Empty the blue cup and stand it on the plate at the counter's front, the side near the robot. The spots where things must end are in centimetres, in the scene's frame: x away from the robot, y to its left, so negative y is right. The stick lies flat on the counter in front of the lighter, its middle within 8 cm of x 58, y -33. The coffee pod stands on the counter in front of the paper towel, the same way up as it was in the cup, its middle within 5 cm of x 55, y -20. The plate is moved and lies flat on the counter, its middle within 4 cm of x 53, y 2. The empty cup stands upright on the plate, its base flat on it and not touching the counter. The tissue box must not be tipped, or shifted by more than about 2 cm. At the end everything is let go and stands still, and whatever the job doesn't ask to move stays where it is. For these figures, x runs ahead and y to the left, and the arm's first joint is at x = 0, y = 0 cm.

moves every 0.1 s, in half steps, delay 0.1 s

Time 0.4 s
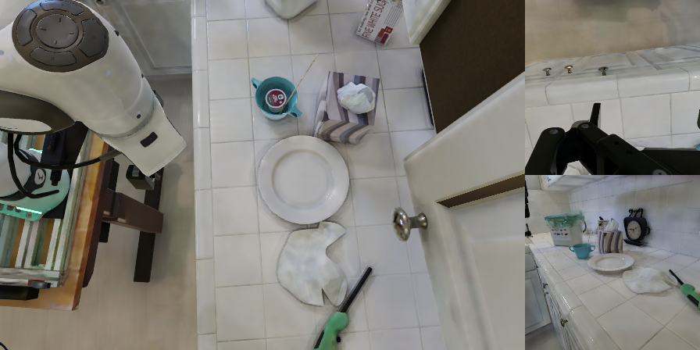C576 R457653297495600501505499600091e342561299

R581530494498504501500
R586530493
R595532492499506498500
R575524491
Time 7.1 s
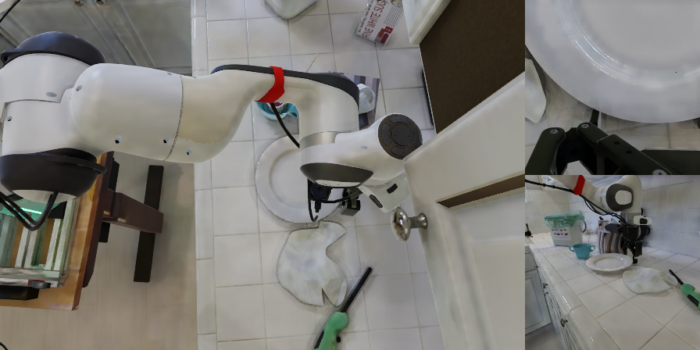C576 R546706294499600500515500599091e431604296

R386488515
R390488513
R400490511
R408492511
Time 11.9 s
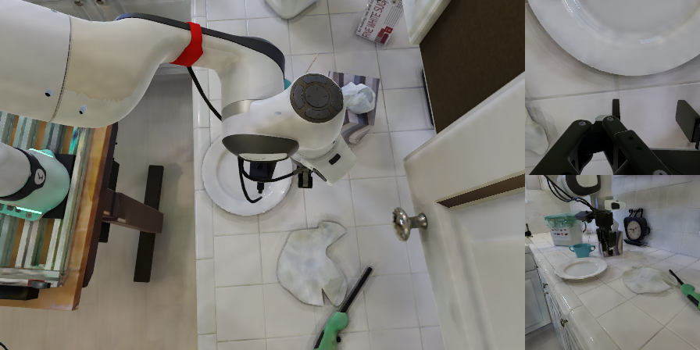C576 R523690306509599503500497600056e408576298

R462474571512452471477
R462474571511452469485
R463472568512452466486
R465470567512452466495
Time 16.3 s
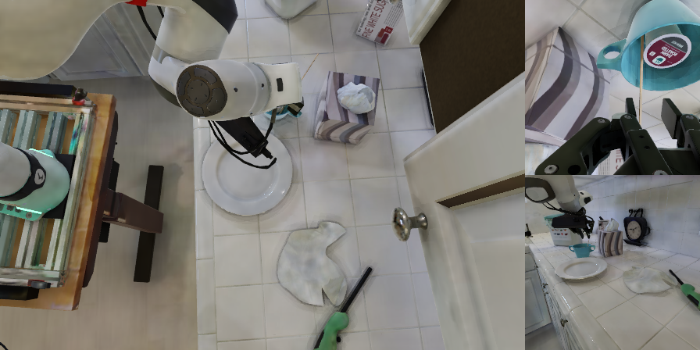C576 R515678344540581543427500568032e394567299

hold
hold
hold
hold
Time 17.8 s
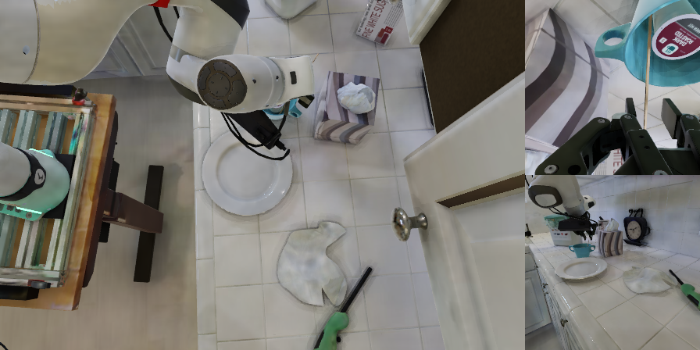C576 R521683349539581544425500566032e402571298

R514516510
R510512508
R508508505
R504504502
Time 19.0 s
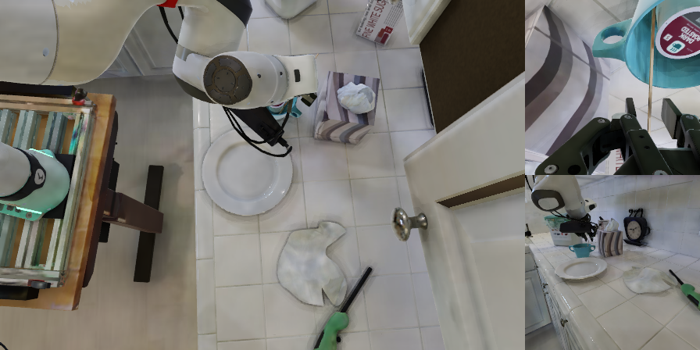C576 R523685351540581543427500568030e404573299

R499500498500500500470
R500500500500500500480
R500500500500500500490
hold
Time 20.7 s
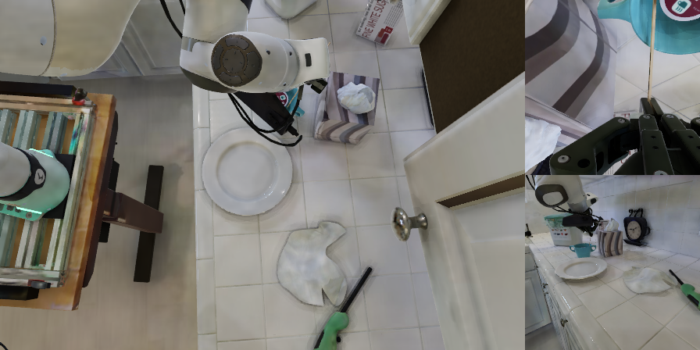C576 R529676355542580542427502569004e404573301

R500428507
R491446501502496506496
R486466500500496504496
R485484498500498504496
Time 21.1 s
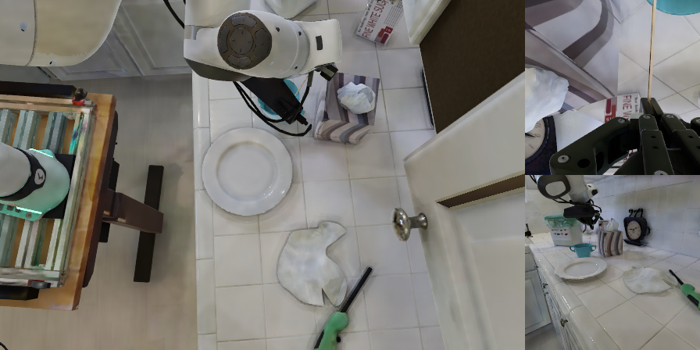C576 R531668356542580543427502568004e402572302

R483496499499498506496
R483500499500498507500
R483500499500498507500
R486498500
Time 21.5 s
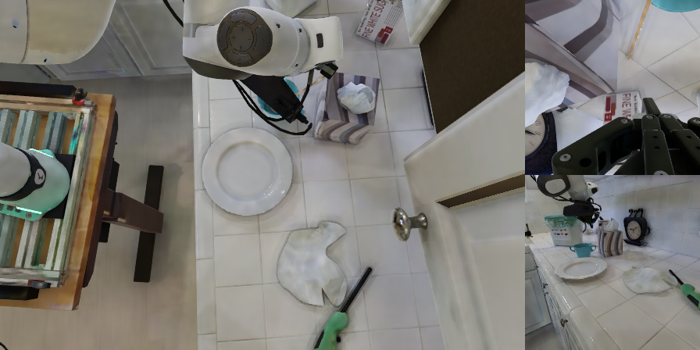C576 R530668357541581543427501568000e401571302

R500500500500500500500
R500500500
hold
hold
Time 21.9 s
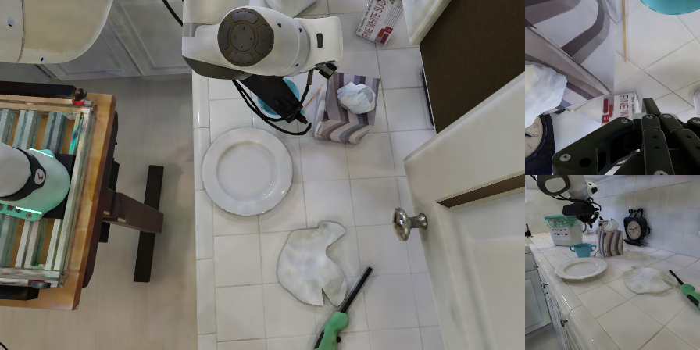C576 R530667356540581543427500568000e401571302

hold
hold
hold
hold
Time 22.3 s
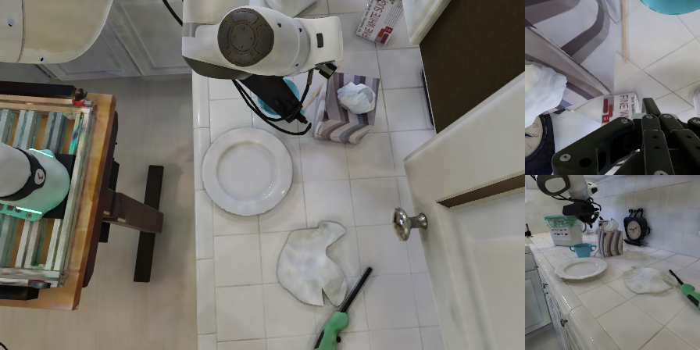C576 R530667356540581543427500568000e401571302

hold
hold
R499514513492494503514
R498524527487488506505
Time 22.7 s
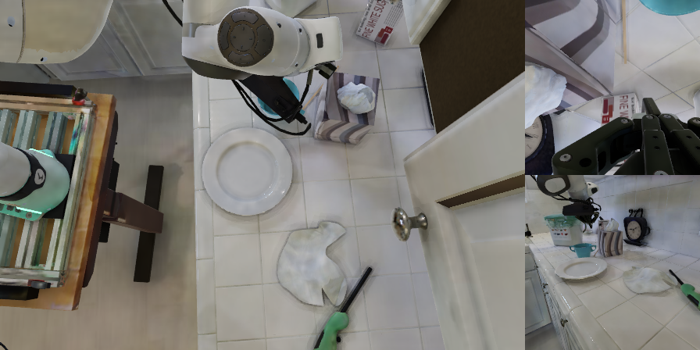C576 R530668357540581543426501568002e401571302

R498540546476478511512
R501552561470472516500
R512558561465468520517
R524562556463468521509
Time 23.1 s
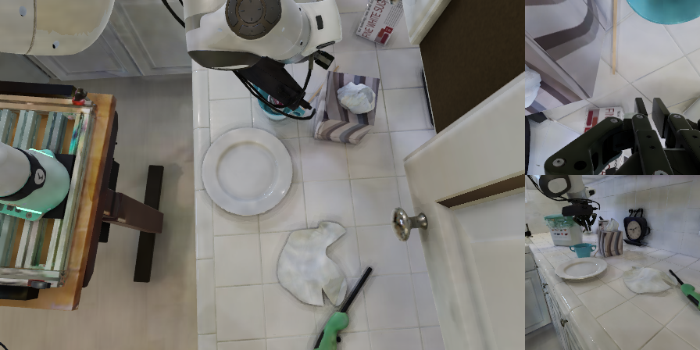C576 R526674363531589535418506557016e404573306

R537564543463468521517
R546566532461468520509
R553564521461468520507
R559562515461468520500
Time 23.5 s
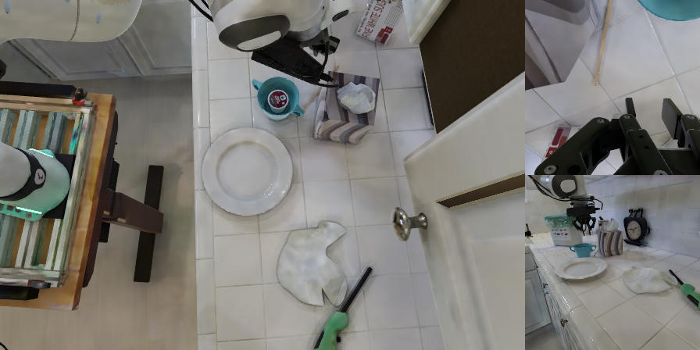C576 R528682369517596521409508540033e413581311

R565558506461468520500
R568556499460468518500
R560544498471474514500
R560542493476476511500
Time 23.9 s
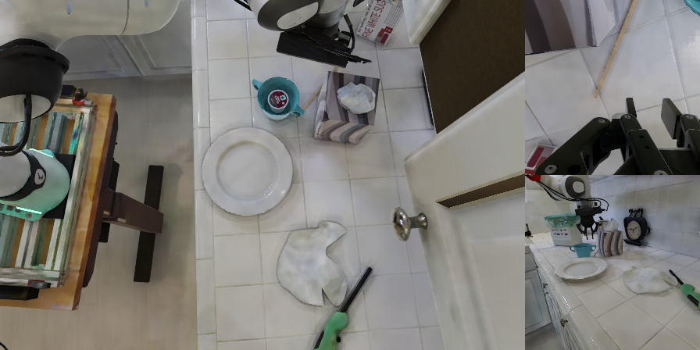C576 R533688370507600504404505526032e422593318

R554536487479478511500
R549532483479480511500
R545528486480482510500
R539526490485486507500
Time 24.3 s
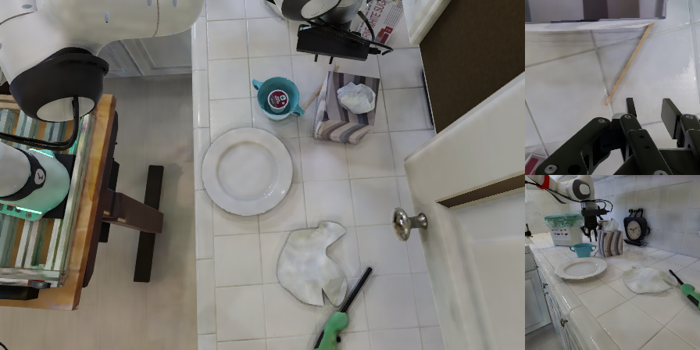C576 R537692369502600495401503517032e428605322

R534524490487488506500
R532524487489488505500
R530522484489488505500
R529522482489488505500
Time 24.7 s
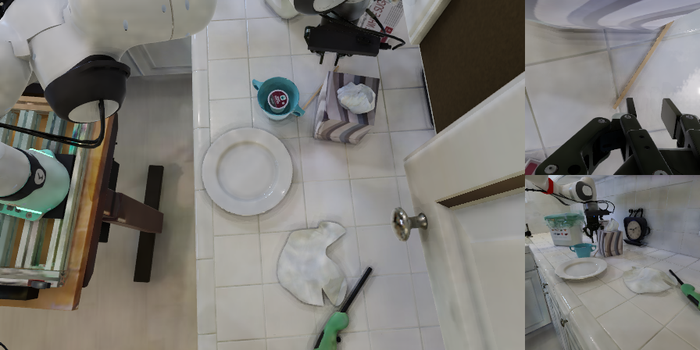C576 R540694368500599489401502512032e431616326

R524522482490490506500
R522520486493492504500e517622520
R519520488497494502500
R511518491
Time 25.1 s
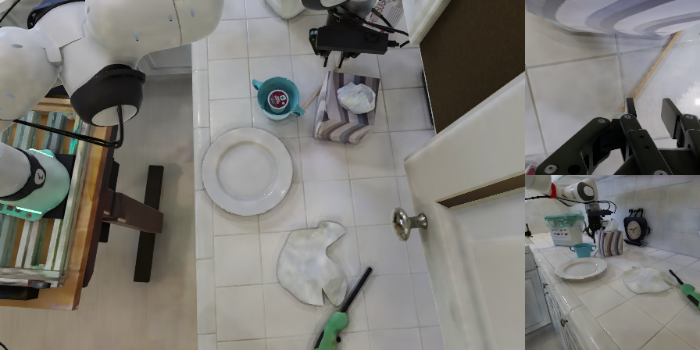C576 R543695367500599485400501509032e433626329

R506514494
R500510493
R499510491
R503506493
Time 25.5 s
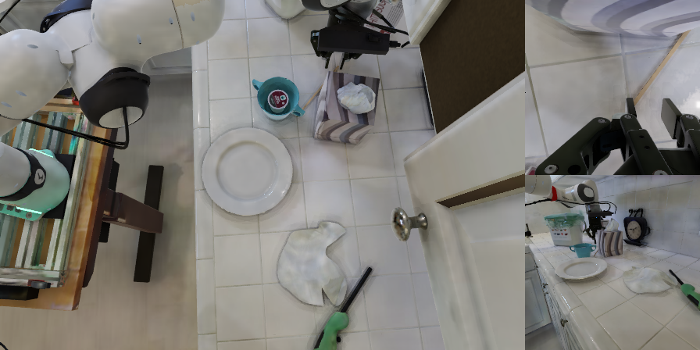C576 R543696367499599485400500508032e433631330

R507500496
R508492497
R506488498
R504490500
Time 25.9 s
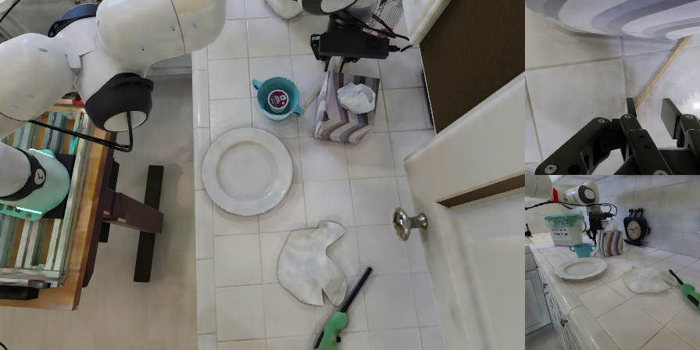C576 R543697366499599485400500507032e434634329

R502494499
hold
hold
hold
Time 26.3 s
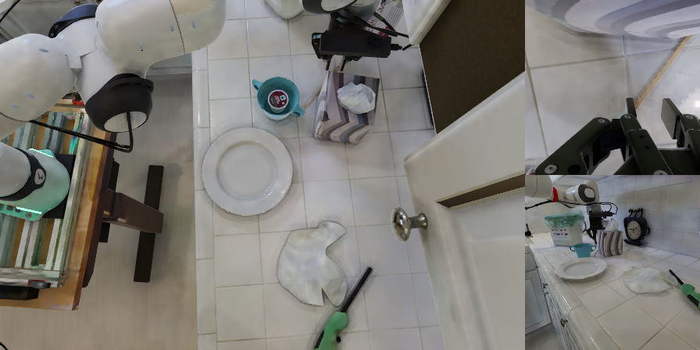C576 R544696366499599486400500507032e434635329

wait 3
R497508499
R497514499
R498518501
R500520500
R503522501
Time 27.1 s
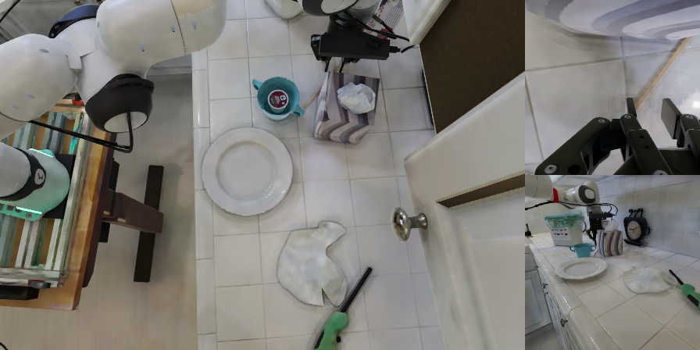C576 R543698366498599486400499507032e434635329

R504518502e500474496
R507518503e498462494
R508518502
R507512503e497460495
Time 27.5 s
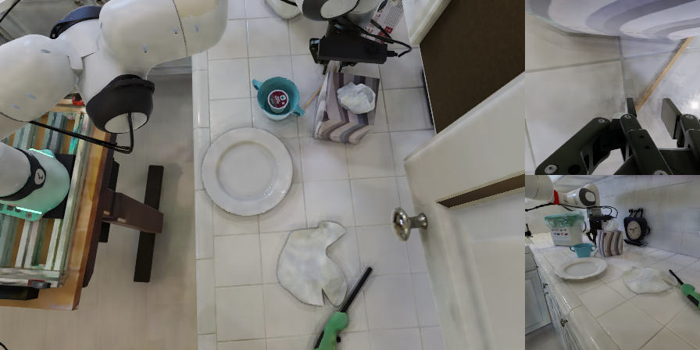C576 R543702366497599486400498508032e434635329

R508512505e498460497
R506512506e498460497
R505512508e498462497
R504512507e498462497
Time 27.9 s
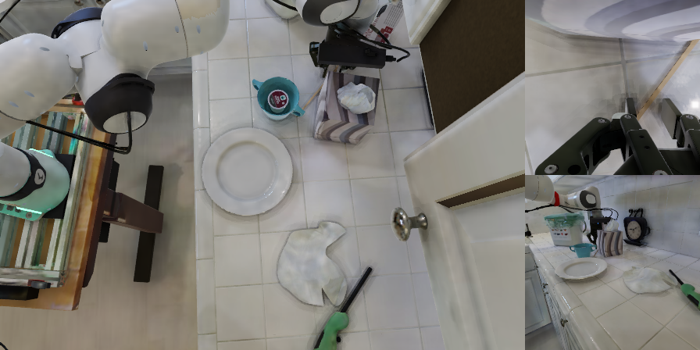C576 R543704365497599486400498508032e434635329

R504516507e498464497
R503520505e498468497
R500500500500500500500
hold
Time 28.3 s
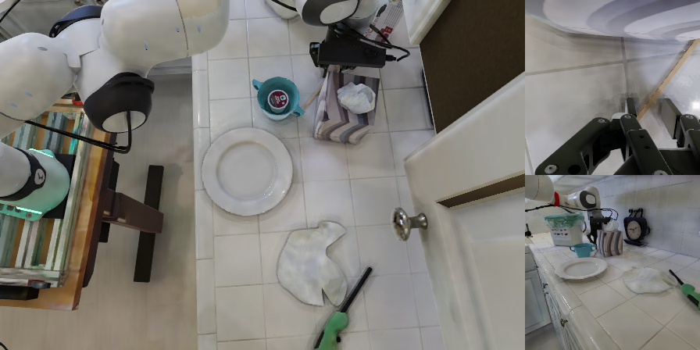C576 R543704366497599486400498507032e434634329

hold
hold
hold
R492500505500502500500
R483500511500504500500
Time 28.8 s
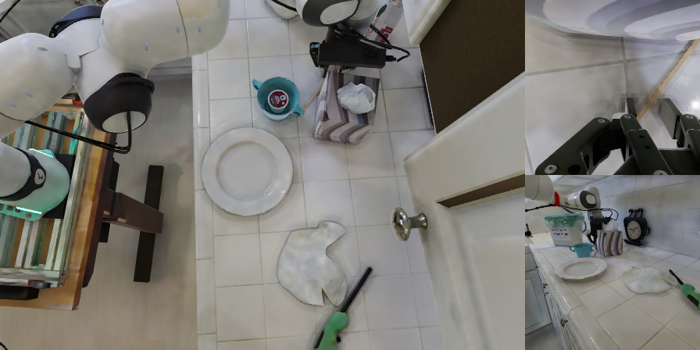C576 R543704366497599486400498507032e434633329

R475500513502508499493
R467502519502510499493
R461502520502512499492
R455502522500512500500
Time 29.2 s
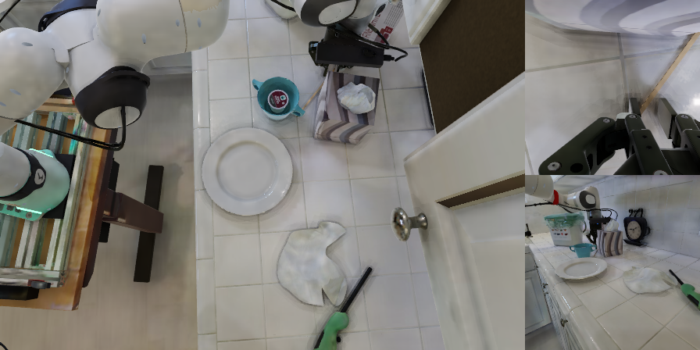C576 R542704367497599488400499509025e433626329

R453502520500512500492
R455506519500512500494
R465506515501510497495
R467506516501510497491
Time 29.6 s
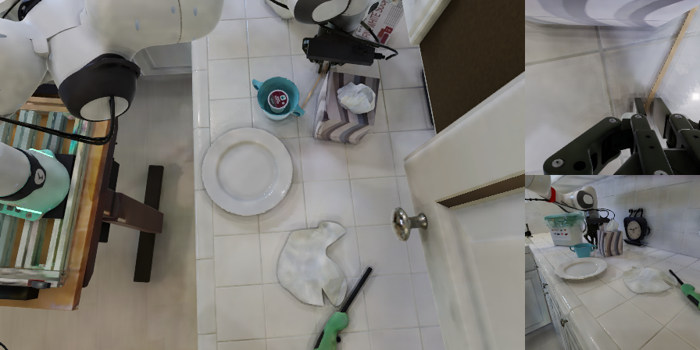C576 R538704369497599488401498513017e431619328

R467504516501510497491
R467508516501510497493
R469508518501510497492
R469508518502510499492
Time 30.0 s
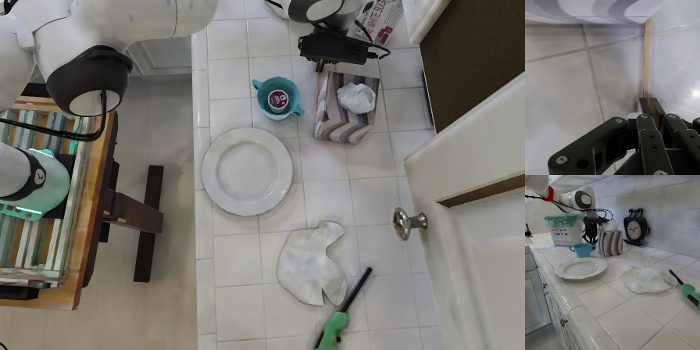C576 R535704370497599489401499515006e430614328

R469506518502510499494
R475506516502508499500
R481506515501506497500
R484506512501506497500
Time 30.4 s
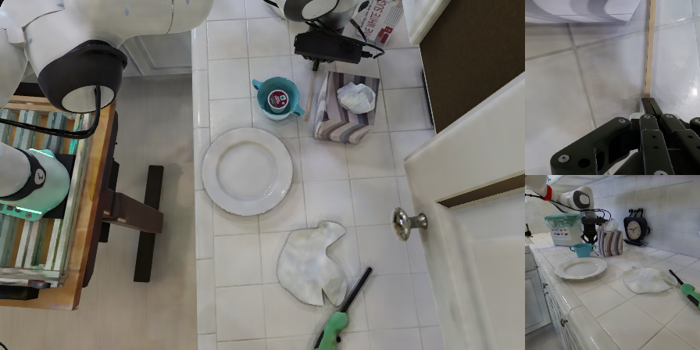C576 R533704371496599488401498517003e429612328

R489506512501506497497
R489506512501506497497
R490510511502506496497
R492510510
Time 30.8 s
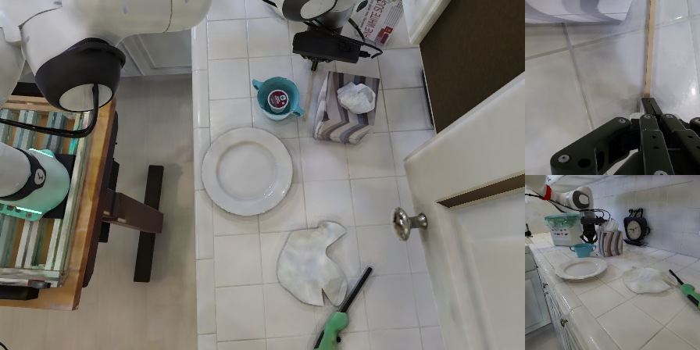C576 R532704371497599489402499519003e428611328

R493508507
R500500500500500500497
hold
hold
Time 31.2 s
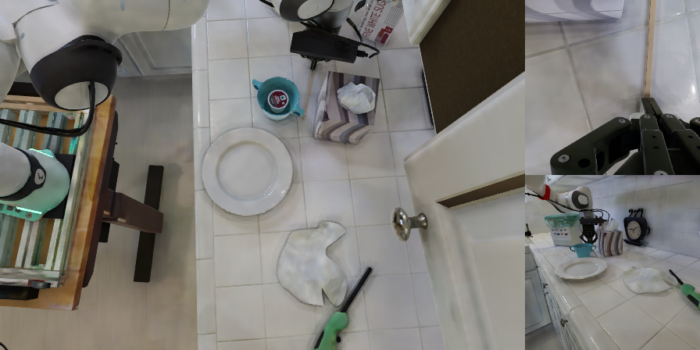C576 R532704372497599489402499519003e428610329

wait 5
R505486518
R507474538497500499497
R507444541491500501497
R510420539486502500497
R514408522483502499497
R519408507482502497497
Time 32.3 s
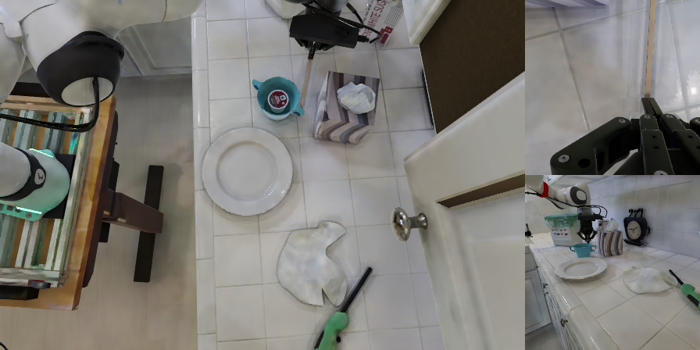C576 R530695377494599485402497518003e428613332

R522438498485502495497
R524468497490502495497
R522492498494502494497
R519500497494500494497e508546509
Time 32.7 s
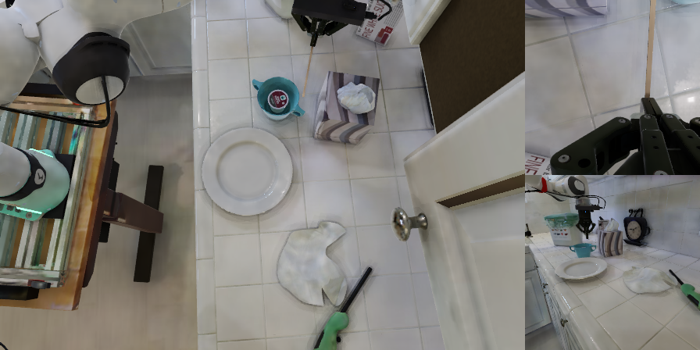C576 R530688377493598481402497519003e429619334

R517500497496500493497
R515494498496500493497
R513488499497500495497e500516504
R513482501498500494497
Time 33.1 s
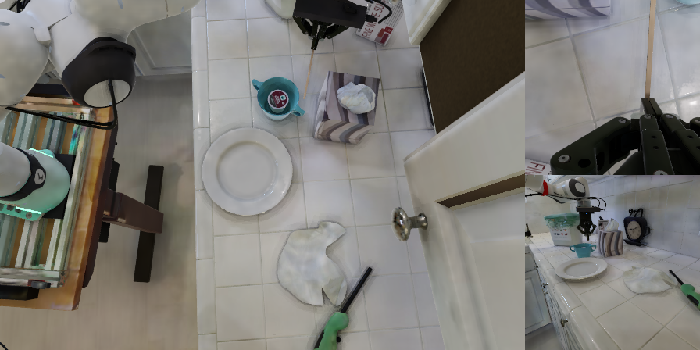C576 R531690376494598479402498520003e429623335

R509484504e501506502
R503490505
R501496502
hold
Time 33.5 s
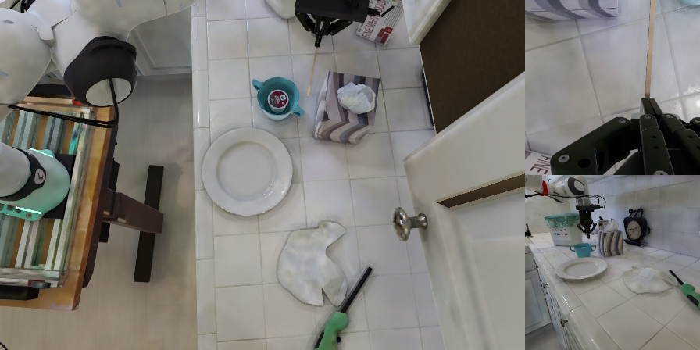C576 R533687377497598478402501519003e429624336

hold
R497504499
hold
hold
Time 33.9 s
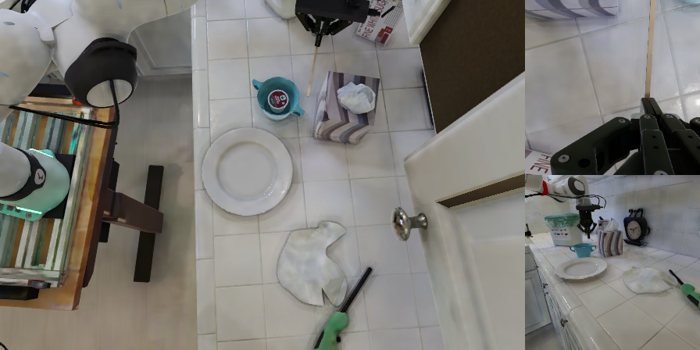C576 R533688377496598479402500519003e429624335

hold
hold
hold
R487496491
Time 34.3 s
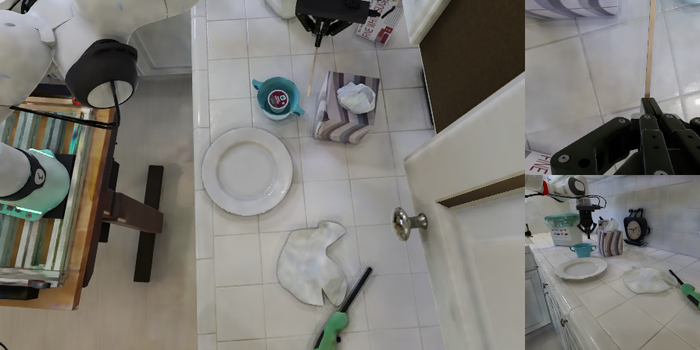C576 R533688377496598480402500519003e429623335

R476494484500502500497
R456488471502506499497
R433478457503508501497
R410470441503510501497
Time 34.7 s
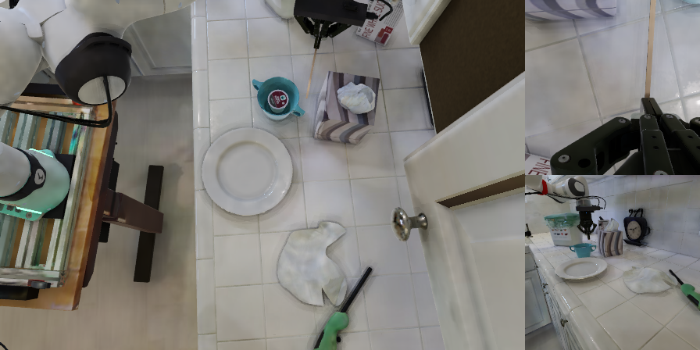C576 R532687376498598480402502521003e427614333

R385476426502510506497
R380506429499508510497
R366538415498510515497
R372552410500510512497
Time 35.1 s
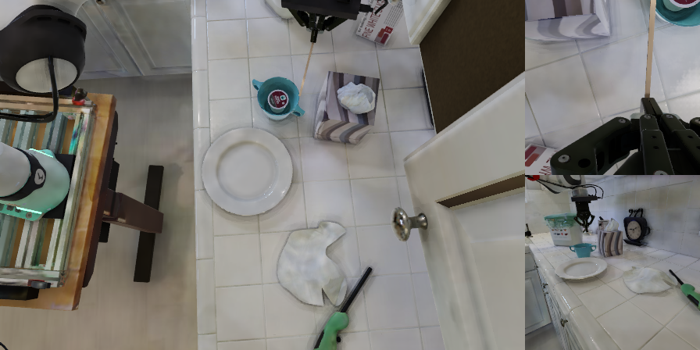C576 R524679370497598481403502524003e420596328

R391528410505512504497
R418500426507512500497
R431482421510514496497
R439478415511518495497
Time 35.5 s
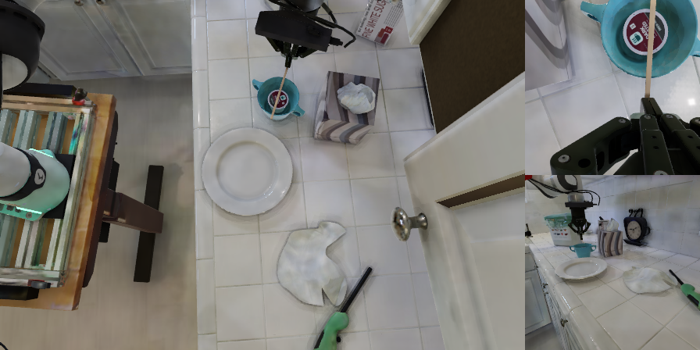C576 R513683359493598480404499528003e413585322

R445482405513520494497
R454488420511518495497
R461490416513518494497
R467492414512518493497
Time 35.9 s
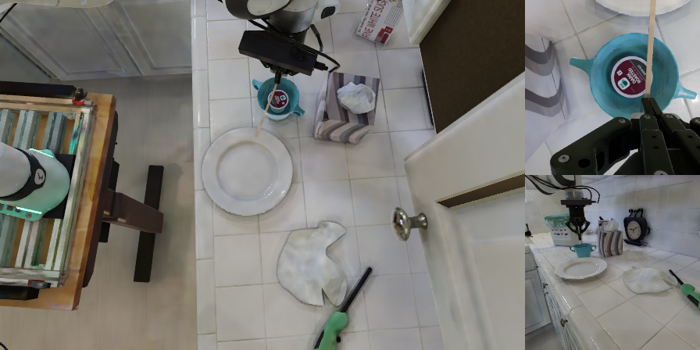C576 R508682348493598483406499535003e407577316

R471492405512518493497
R476492421512516493497
R478492420512516493497
R478490417513516494497
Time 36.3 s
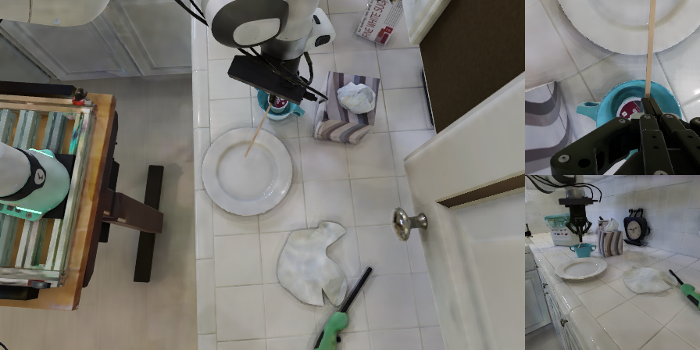C576 R505682336493599485409500542003e402573312

R477492408515516493497
R480492423512512493497
R481492417514512491497
R481492417514512491497
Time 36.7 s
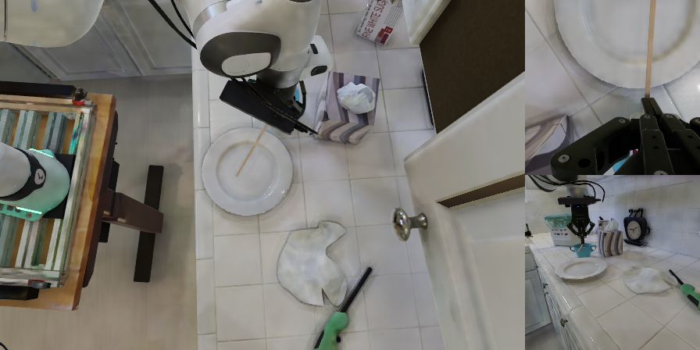C576 R503682324493599488413500549003e399570308

R482492407514514491497
R484490422512512493497
R486492419512512493497
R486492419512512493497
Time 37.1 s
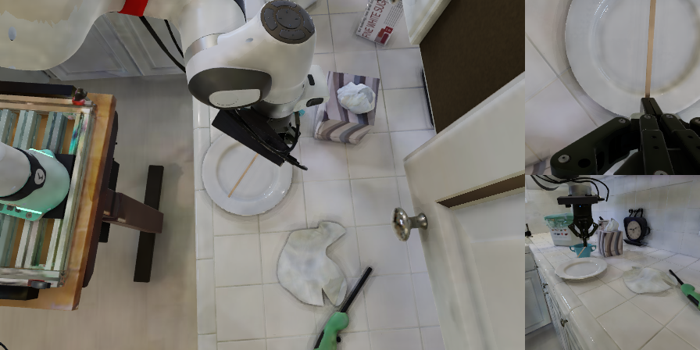C576 R502682312493599490416500555003e396569304

R487494409512514493497
R490494424509512492497
R492494420509512492497
R491496418507514493497
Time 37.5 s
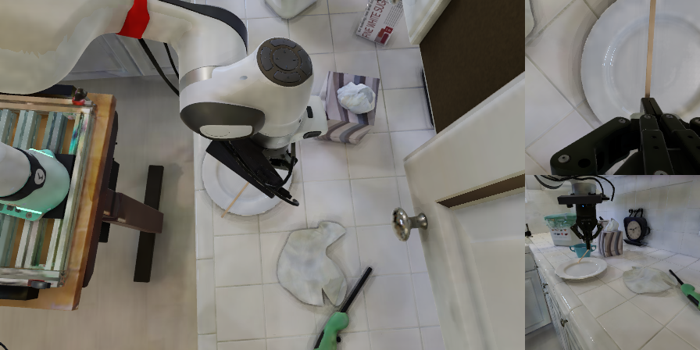C576 R501682300493599492420499560003e395568301

R493496410507516493497
R494496423507512493497
R496498419507512493497
R497500417507514493497
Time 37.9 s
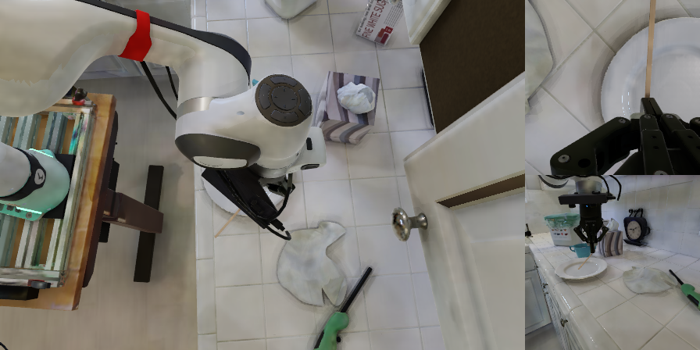C576 R500683288492599493425499566003e395568299

R499502408506516491497
R501502423506512491497
R504504420505512492497
R506508416506514494497
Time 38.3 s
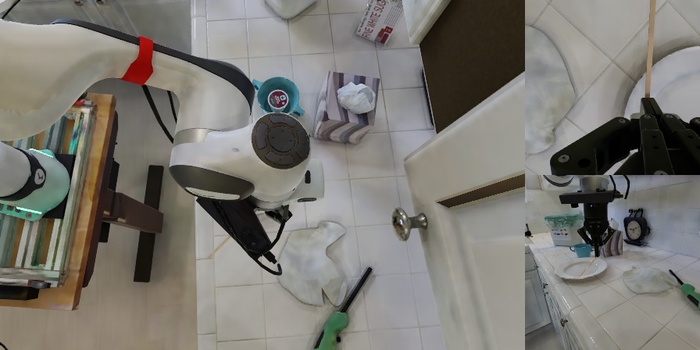C576 R499683276492599493430499571003e395568296

R507510406506516494497
R511508420505512492497
R518508413505512492497
R522506411503514493497
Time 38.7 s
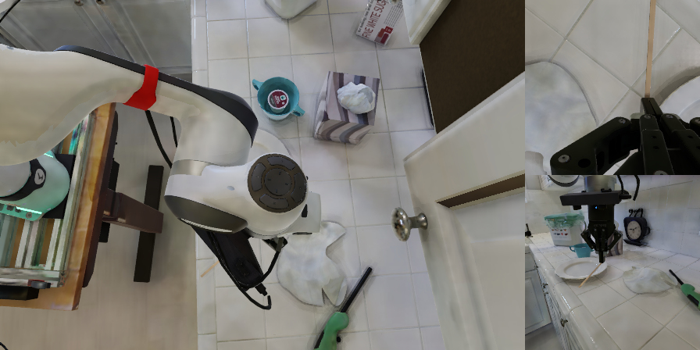C576 R497685265491599494435499576003e397569294

R525506401503516493497
R525506416503512493497
R527508412503514493497
R530510410504514495497
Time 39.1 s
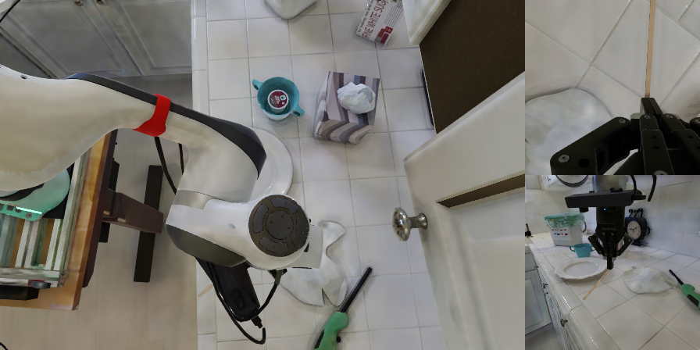C576 R498686253491599495441499581003e400571292

R534510400502516496497
R531508414502512496497
R532510411502512499497e542534469
R534510412502512499497
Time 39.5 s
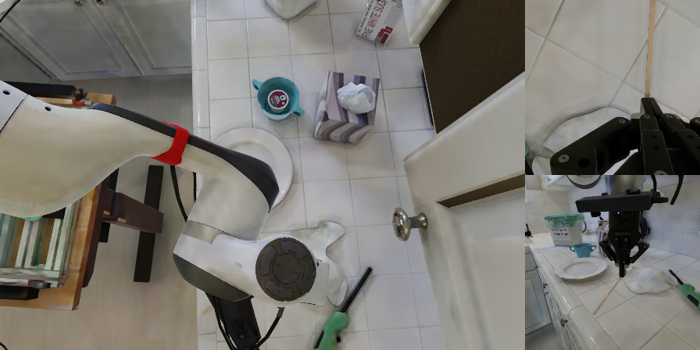C576 R500689241492599494447500585003e405574288

R539512404503514501497
R535508421502512499497
R540514421504514500497
R541518419504516500497
